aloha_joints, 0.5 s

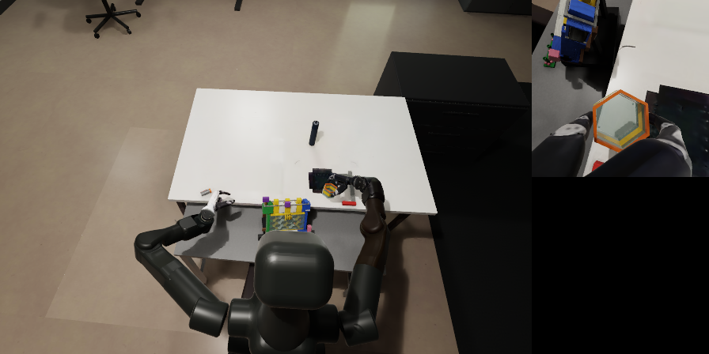R joints -78 -32 108 72 48 -26 32, 595 -220 98, -19 53 -83, 97 25 -7, 57, tips -10 74 176, -10 145 187, -17 88 124, -37 96 123, -56 103 119. L joints -60 61 -83 -8 -84 14 44, 518 236 108, 40 -78 -48, 80 55 -24, 38, tips -10 91 166, -12 153 169, 6 108 114, 22 106 114, 43 109 112. Camera -90 49 1281, 53 3 -85, 6 -100 1
[-1.054, 1.056, -1.447, -0.133, -1.464, 0.247, 0.775, 0.37, -0.010, 0.091, 0.166, -0.012, 0.153, 0.169, 0.006, 0.108, 0.114, 0.022, 0.106, 0.114, 0.043, 0.109, 0.112, -1.354, -0.563, 1.879, 1.253, 0.830, -0.450, 0.551, 0.56, -0.010, 0.074, 0.176, -0.010, 0.145, 0.187, -0.017, 0.088, 0.124, -0.037, 0.096, 0.123, -0.056, 0.103, 0.119]

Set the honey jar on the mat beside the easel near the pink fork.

[-1.170, 1.076, -1.658, 0.118, -1.314, 0.264, 0.554, 0.43, -0.010, 0.091, 0.166, -0.012, 0.153, 0.169, 0.006, 0.108, 0.114, 0.022, 0.106, 0.114, 0.043, 0.109, 0.112, -1.114, -0.730, 1.139, 0.907, 0.271, -0.451, 0.552, 0.11, -0.010, 0.074, 0.176, -0.010, 0.145, 0.187, -0.017, 0.088, 0.124, -0.037, 0.096, 0.123, -0.056, 0.103, 0.119]
